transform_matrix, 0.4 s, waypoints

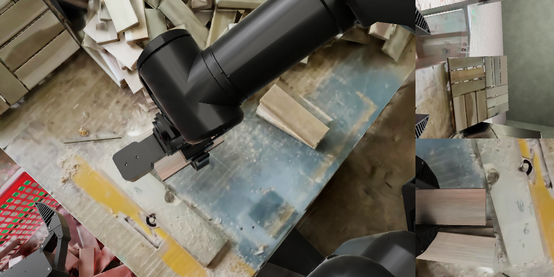R 372 -80 68, 2 2 -100, 99 -16 1, 47. L 473 221 175, 95 -17 -25, -17 -99 0, 94. Camera 221 12 825, 18 -17 -97, -69 -73 0
right matrix: 0.159 0.987 0.017 0.372 0.987 -0.159 0.019 -0.080 0.022 0.014 -1.000 0.068; gripper: 0.047
left matrix: 0.250 -0.170 0.953 0.473 -0.039 -0.985 -0.165 0.221 0.968 0.004 -0.253 0.175; gripper: 0.094

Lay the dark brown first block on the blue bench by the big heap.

right matrix: 0.193 0.981 0.010 0.257 0.981 -0.194 0.014 -0.116 0.016 0.007 -1.000 0.056; gripper: 0.003
